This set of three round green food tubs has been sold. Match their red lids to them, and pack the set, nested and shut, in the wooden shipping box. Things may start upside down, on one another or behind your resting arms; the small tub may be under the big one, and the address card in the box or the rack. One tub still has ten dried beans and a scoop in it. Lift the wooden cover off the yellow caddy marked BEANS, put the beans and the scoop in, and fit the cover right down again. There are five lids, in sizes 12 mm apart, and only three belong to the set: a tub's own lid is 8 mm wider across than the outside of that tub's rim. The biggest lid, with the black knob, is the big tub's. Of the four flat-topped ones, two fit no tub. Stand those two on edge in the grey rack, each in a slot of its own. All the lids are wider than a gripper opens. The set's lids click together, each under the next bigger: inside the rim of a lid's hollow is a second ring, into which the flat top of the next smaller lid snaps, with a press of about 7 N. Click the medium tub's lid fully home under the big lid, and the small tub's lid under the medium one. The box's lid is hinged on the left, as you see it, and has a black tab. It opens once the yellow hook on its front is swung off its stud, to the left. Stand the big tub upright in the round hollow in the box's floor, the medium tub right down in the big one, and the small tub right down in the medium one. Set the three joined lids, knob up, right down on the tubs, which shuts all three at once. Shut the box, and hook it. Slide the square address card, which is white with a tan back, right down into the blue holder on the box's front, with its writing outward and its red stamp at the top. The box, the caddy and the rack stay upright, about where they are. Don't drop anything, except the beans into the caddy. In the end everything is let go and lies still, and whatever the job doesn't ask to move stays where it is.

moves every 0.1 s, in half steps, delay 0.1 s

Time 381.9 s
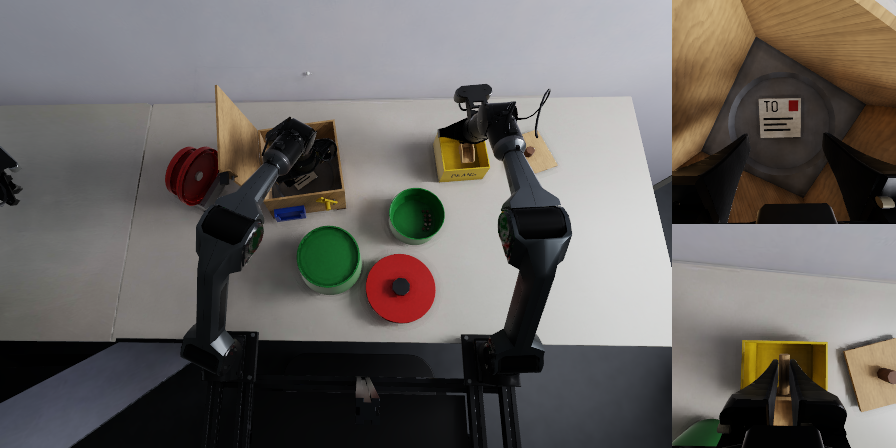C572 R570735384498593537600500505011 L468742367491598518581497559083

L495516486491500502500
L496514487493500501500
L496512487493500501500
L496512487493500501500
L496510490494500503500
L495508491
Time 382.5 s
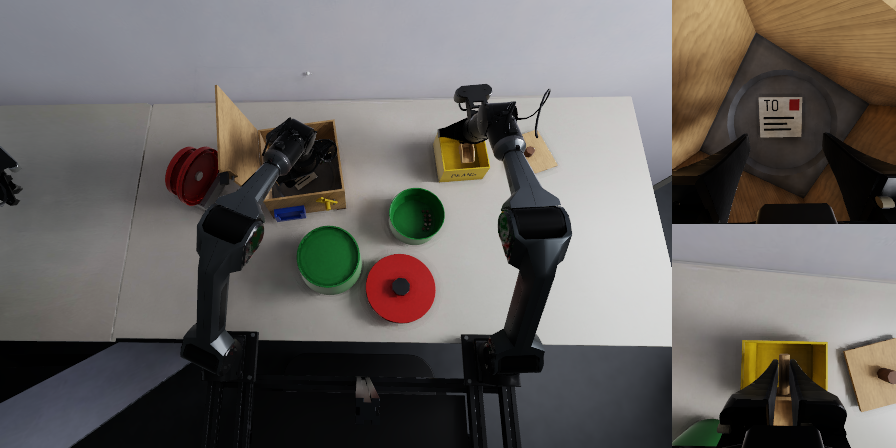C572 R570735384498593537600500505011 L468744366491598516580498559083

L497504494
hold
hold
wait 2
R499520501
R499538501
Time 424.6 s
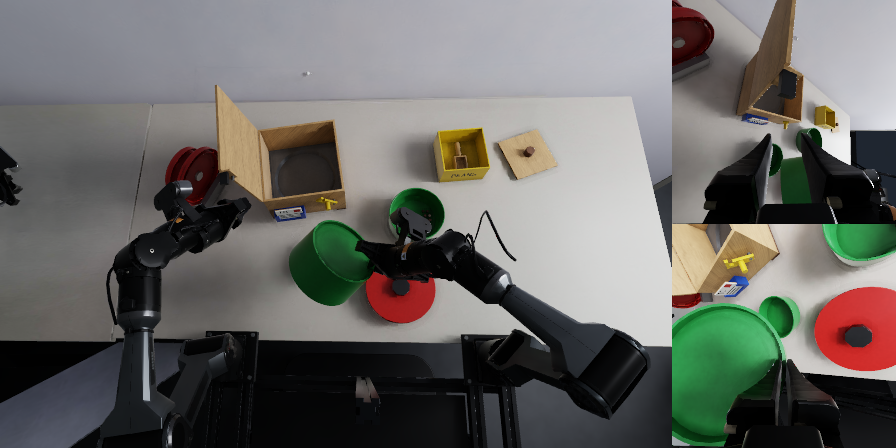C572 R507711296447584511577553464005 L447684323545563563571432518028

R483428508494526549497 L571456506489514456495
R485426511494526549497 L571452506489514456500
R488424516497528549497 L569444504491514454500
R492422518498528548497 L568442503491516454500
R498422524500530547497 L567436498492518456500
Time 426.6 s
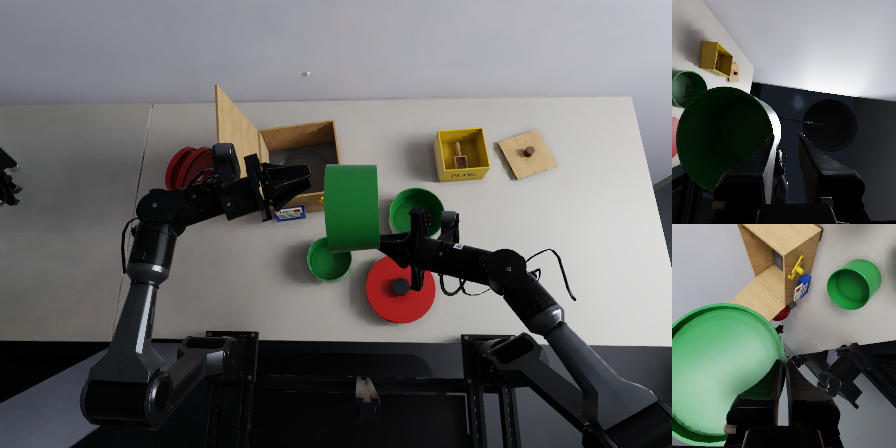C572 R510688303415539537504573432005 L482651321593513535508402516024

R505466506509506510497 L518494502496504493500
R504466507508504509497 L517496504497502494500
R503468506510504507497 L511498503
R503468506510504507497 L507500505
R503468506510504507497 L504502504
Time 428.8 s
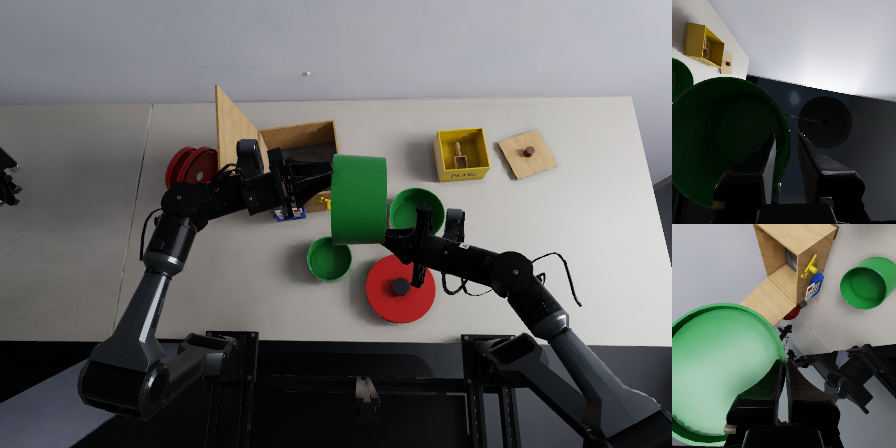C572 R511683305415533541498576435005 L491651322594510532504402519024

L517496501
L517496501
L517496501
L511496503
L504496502
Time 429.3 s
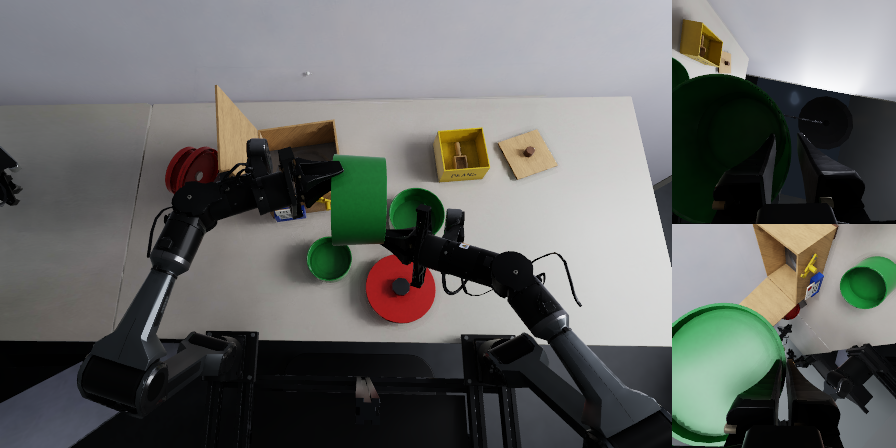C572 R511683305415533541498576435005 L495651322594511532504402519024

L501494501
L500494500
L500494500
L500496500
hold
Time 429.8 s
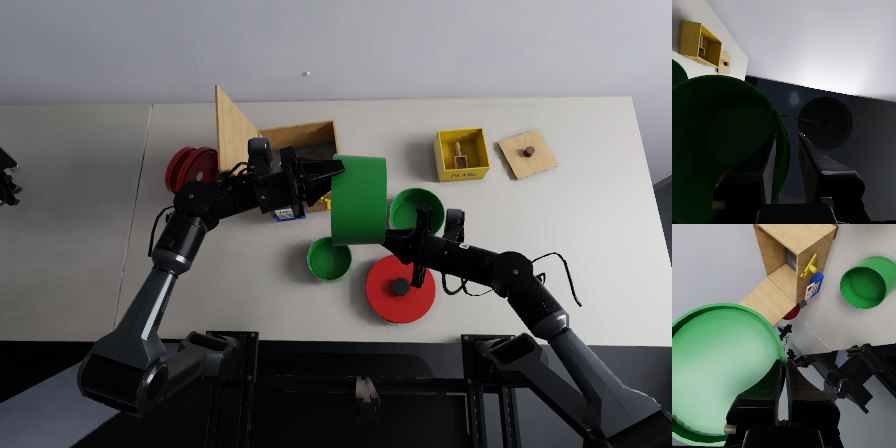C572 R511683305415533541498576435004 L495651323594510532504402519024

hold
L500498500503502500476
L499498499503502500476
L499498499501502501491
hold
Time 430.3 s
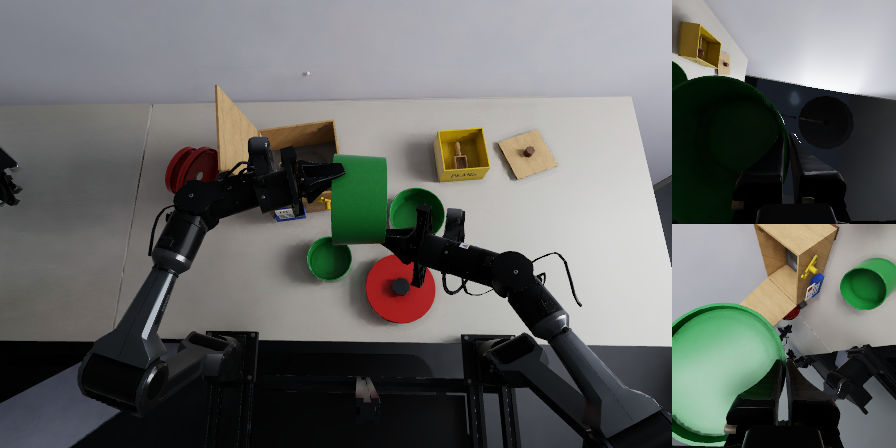C572 R511683305415533541499577436004 L495651323594510532505402518005

hold
hold
L500498497
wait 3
R500502500499500501514
R500502500497500500514
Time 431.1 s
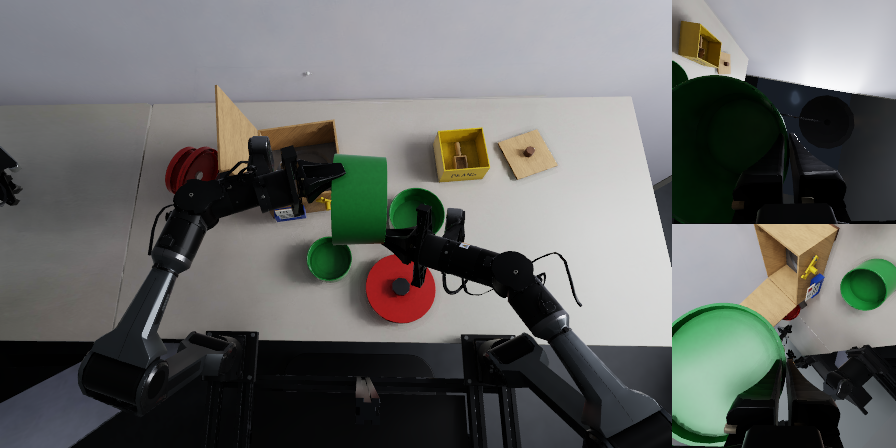C572 R511683305415533541499577436006 L495650323594511531505402518004

R499502499499500499509
R500508500
R503510503 L499496501
R503510503 L499496501
R503510503 L500496500
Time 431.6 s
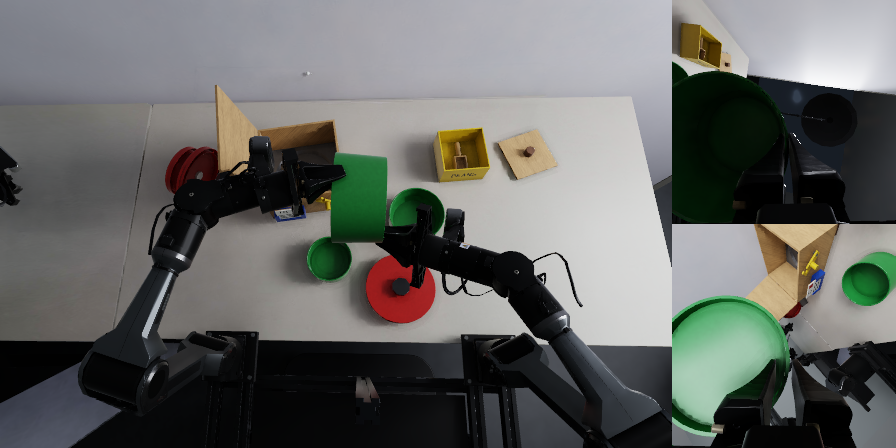C572 R510682304415533541498576435017 L495651322595511530507401516004

R501508504
R501506504
R501506501
R501504501
R501504501
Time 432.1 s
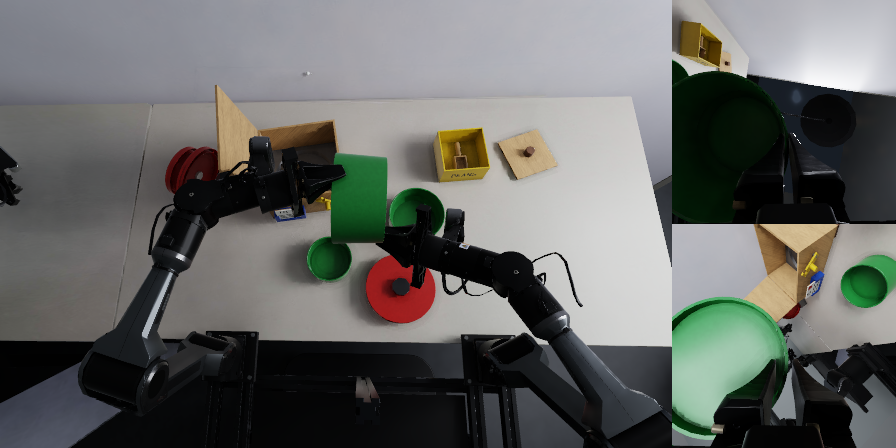C572 R510683304415533541499576435017 L495651322595511531506402517004

R500504500
hold
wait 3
R516502499
R533500497 L501500499
R555508498500502497500 L504504502503502506497
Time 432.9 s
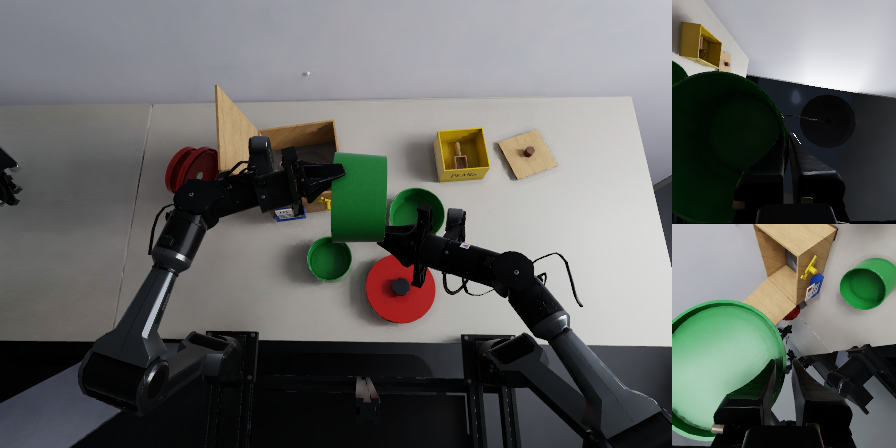C572 R513684306416534542498576435017 L495651323594511531506402517004

R568512494500500492500 L506510503505504509497
R562532505501502480500 L510520505508508517497
R552550515501504472500 L514530509510510523497
R535548517501506475500 L514532506508510523497
R537554523501508472500 L514540509509512527497
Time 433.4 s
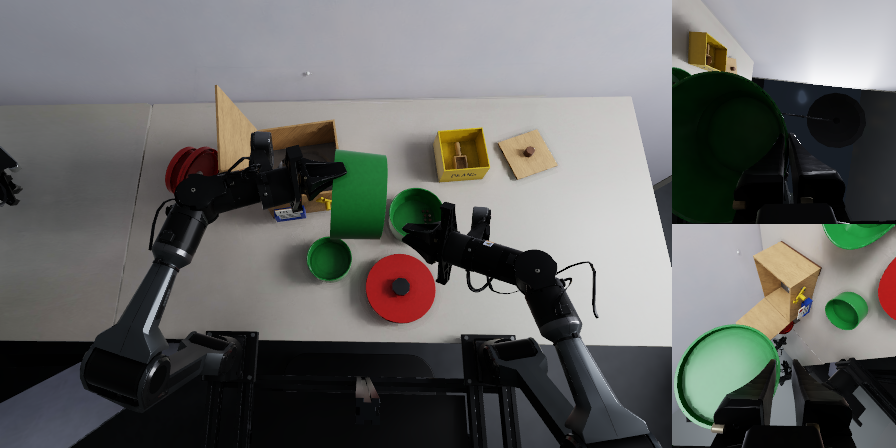C572 R524690307422544545506576435017 L496653324594518530515402512004

R544560533501510466500 L515548511510514532497
R540552531501510472500 L512542508510512529497
R547554533501510469500 L509548510510512532497
R552556533504510466500 L508550514511514536497
R544546527504508472500 L507542513510512529497
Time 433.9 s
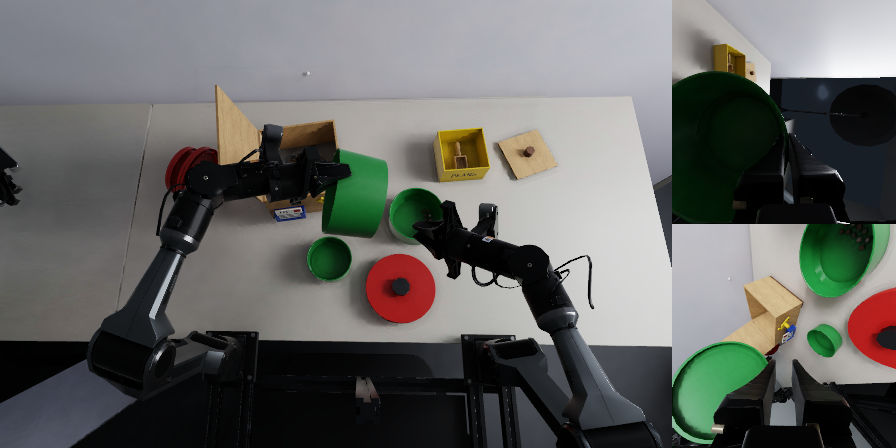C572 R531700312434557548517574435017 L497660327591532526532405505004

R550546530504508469500 L502546517511512533497
R557548532506508465500 L499552523514512536497
R547538527505506470500 L499542517510510529497
R553538530506506468500 L493546522513510532497
R560542532507504463500 L492548529515510537497
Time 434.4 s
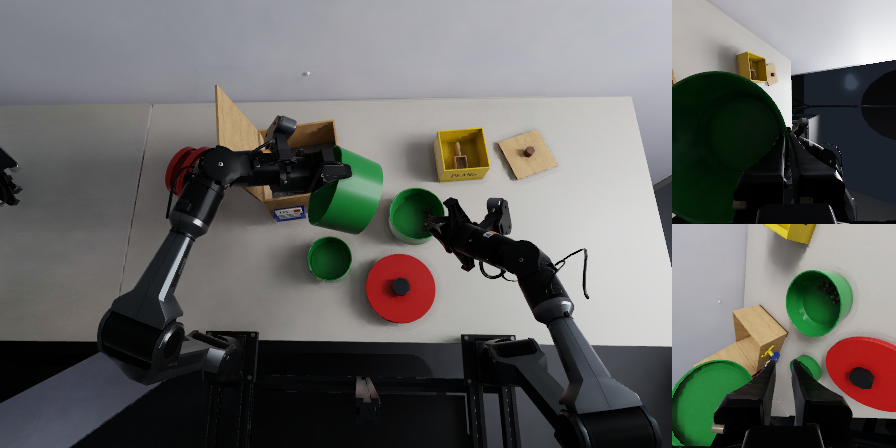C572 R541709317450569553532571438017 L497667330585548523550414495004

R547530525505504473500 L493538522513508529497
R551528529508504471505 L488540528514508533497
R557532532510502466505 L483542535517508536497
R566534537513500458500 L478542544521508543497
R569532540515496454500 L473542550524506546497
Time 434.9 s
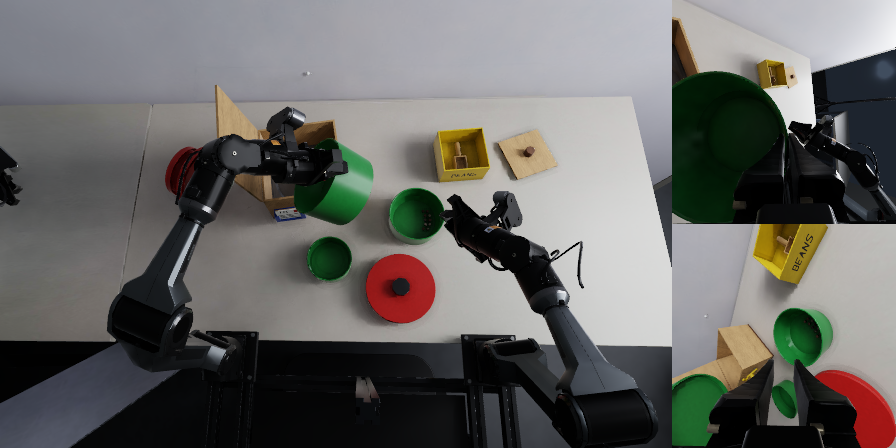C572 R551716323466575557547566441021 L495674336574562525567427484004

R566526539515494454500 L468542551524506546497
R563522542516492455500 L465542554524506546497
R558516542516490458500 L465546557522506548497
R552512542517488460500 L465548559521506549497
R544508541520484460500 L466550561521506549497
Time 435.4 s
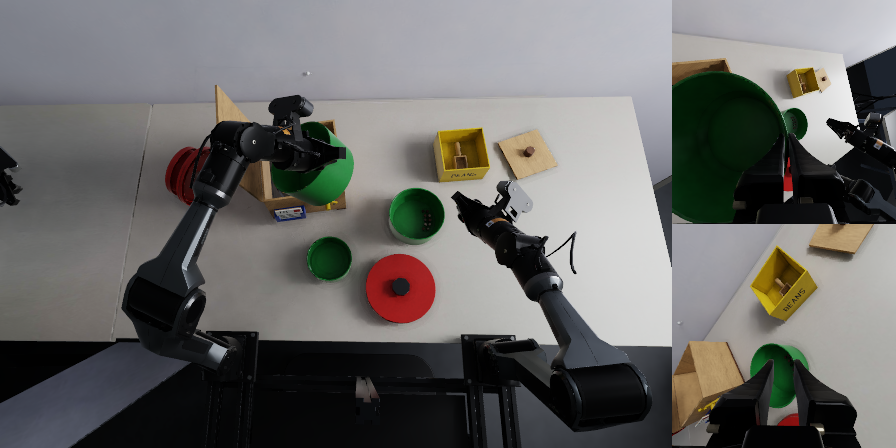C572 R564722331488576563571551452021 L489682347552578533585455472004

R538506541520480460500 L468550560519506550497
R531504542520478463500 L476550557521508552497
R524502541518476464500 L482550554521508552497
R514502539518474467500 L491562549515508552497
R507502540520470468500 L495574545511508553497
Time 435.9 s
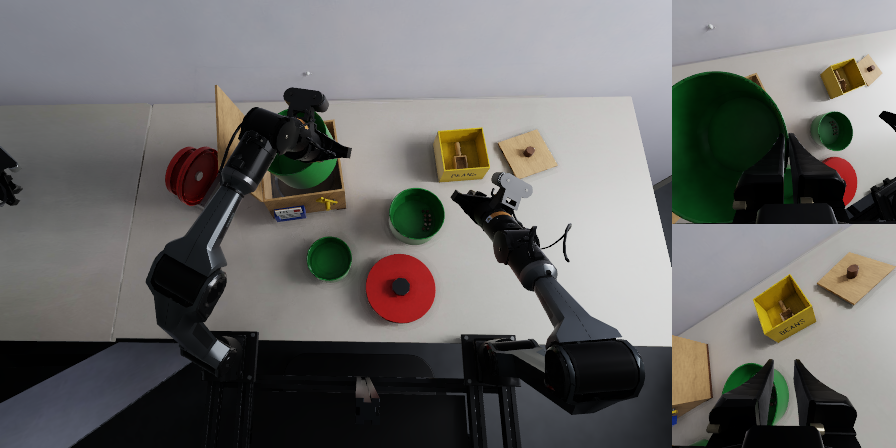C572 R569724338495571570588537469021 L486691356531587539592483465004

R499504537518468470500 L496582534505506541497
R490504534518466472500 L493584525502504531497
R482504528518464478500 L492554518502504520497
R476506525516464479500 L492526518507504513497
R467508520515462484500 L495508515508504509497
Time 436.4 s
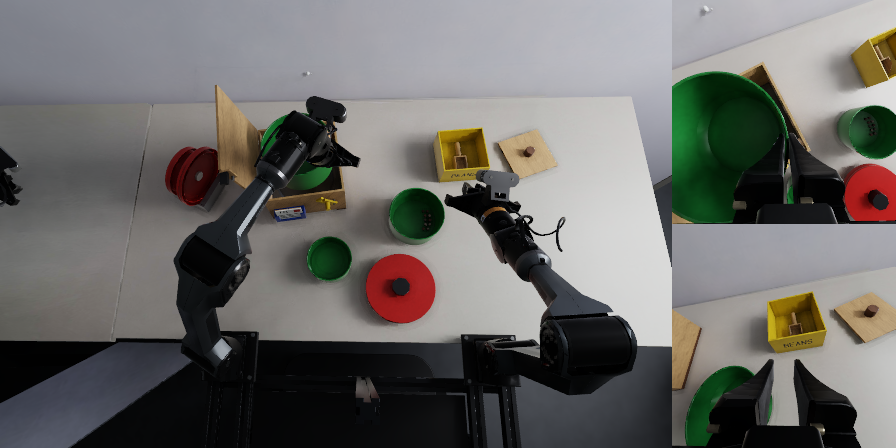C572 R567726345491564577598519496021 L486706359514592536593500464004

R463510515513460485500 L494502514508504509497
R457512510512458486500 L494502514507504507497
R452514504512458489500 L494502514507504507497
R452516498510460493500 L494502511505504506497
R456514494507464496500 L497500508504502504497
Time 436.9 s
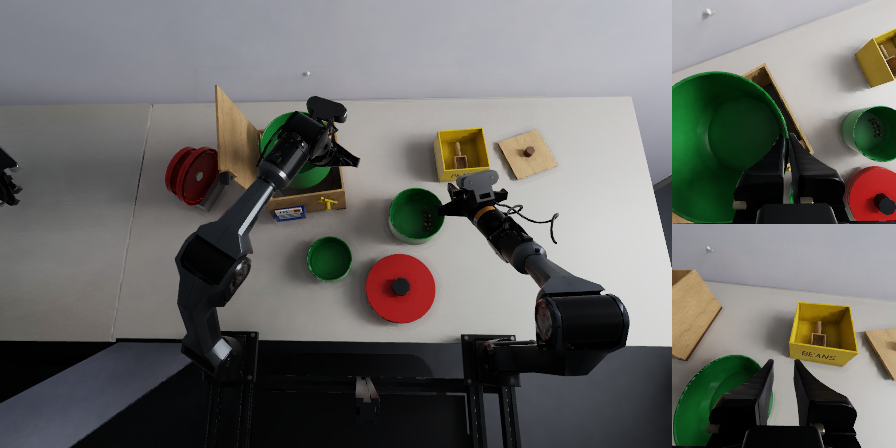C572 R557729347473559576595507529021 L486706360512591539593503463004

R463512493506470497500 L498500504
R478506493503482500500
R486508497501490501500
R492512500501494501500
R493516501501494501500
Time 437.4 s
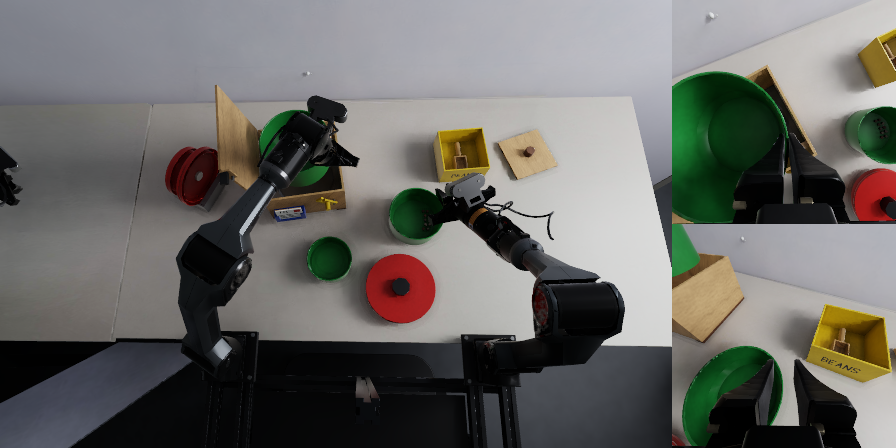C572 R552732346463558572590504543021 L485707361511591539593505463004

R493514501501494501500
R493512501
R494512503503496503500
R496510501
R496504501
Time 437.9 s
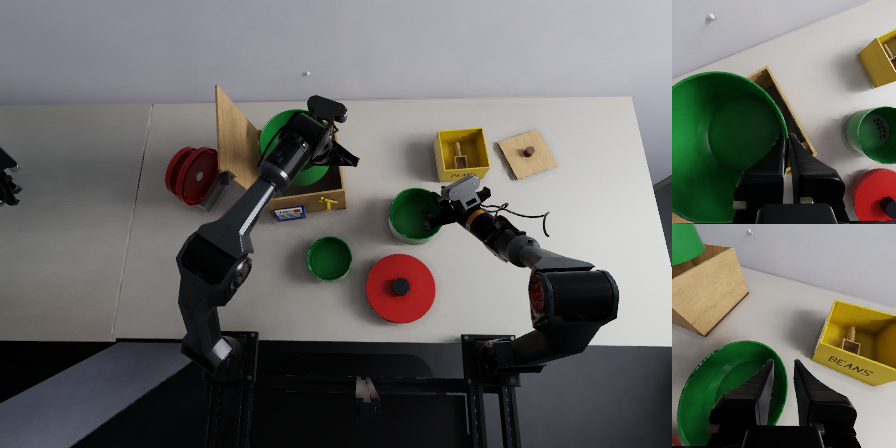C572 R550735345459558570588504548021 L485707361511591539593504463004

hold
R503498503
R503496503
R501496501
hold
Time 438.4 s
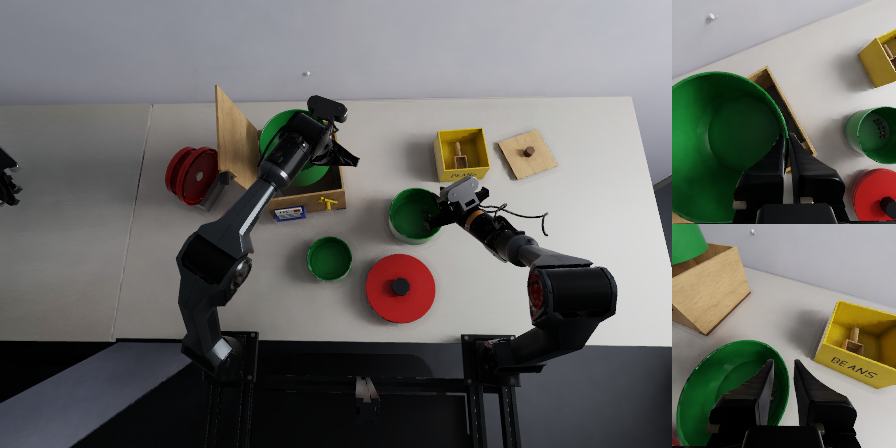C572 R550735345459558571588504548021 L485707361511591539593504463004

hold
hold
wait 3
L499514499
L499526499499502501497
L499548499
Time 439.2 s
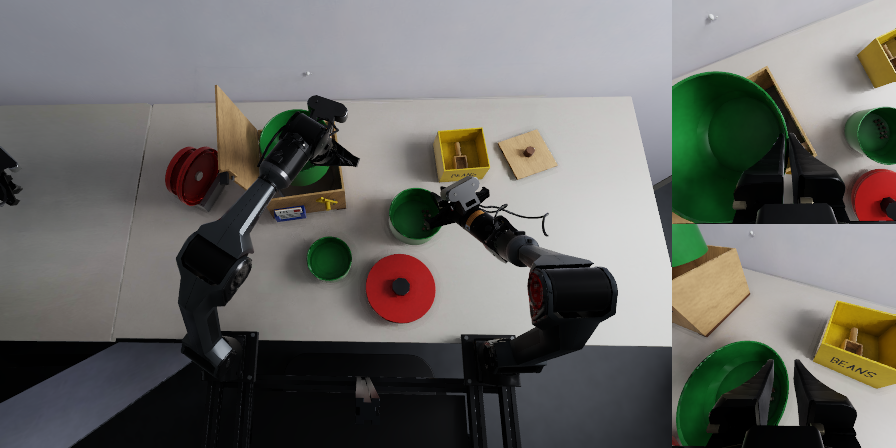C572 R550735345459557571588504548021 L485707361512591540593504462004

L499562499
L497572500
L497576500
L499576501
L499572501
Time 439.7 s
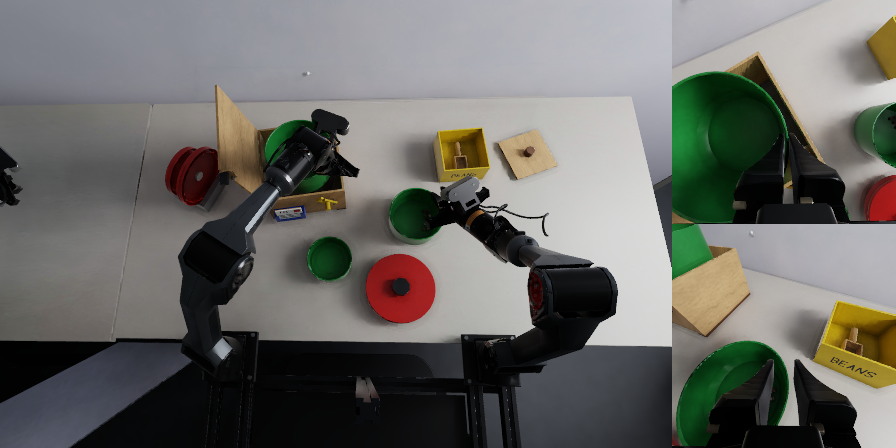C572 R550735345459557571588504547021 L486721360512591539592505460004

L496550501
L496544501
L497542500
L496542501
L494536497
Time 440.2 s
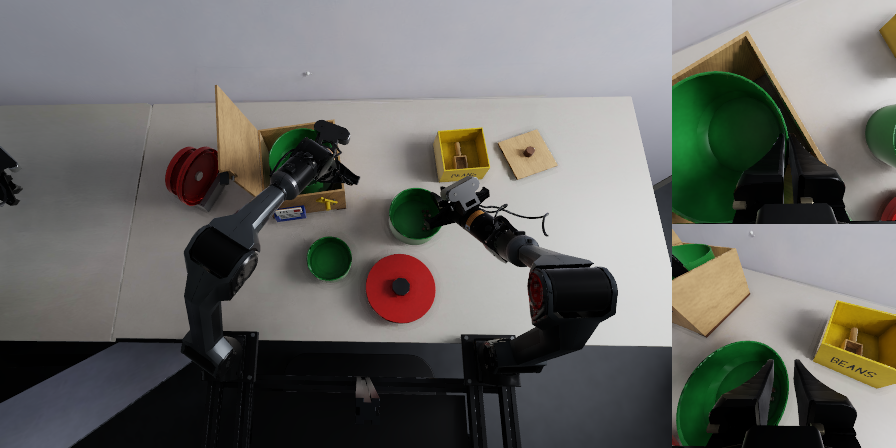C572 R550735345459557571588504547021 L486729361512591539592505460004

L494530497
L494526497
L494520497
L494520497
L494522497
